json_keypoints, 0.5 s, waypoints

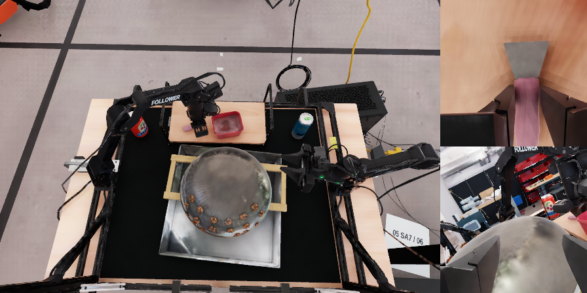R 14 -203 215, 20 98 7, 90 -16 -40, 51. L 234 108 55, -1 3 -100, -95 -32 0, 19. Camera -294 -9 1026, 40 2 -91, 3 -100 -1
{"right": {"points": [-10.5, -320.2, 206.0, -18.2, -197.4, 229.0, 46.0, -208.6, 200.2]}, "left": {"points": [235.0, 104.4, 174.8, 215.2, 101.9, 54.8, 252.2, 114.1, 54.8]}}

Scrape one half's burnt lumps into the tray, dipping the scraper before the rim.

{"right": {"points": [-21.7, -305.3, 225.8, -26.3, -183.4, 253.1, 28.8, -191.9, 211.1]}, "left": {"points": [235.7, 103.8, 174.8, 224.5, 104.8, 54.9, 243.4, 111.1, 54.9]}}
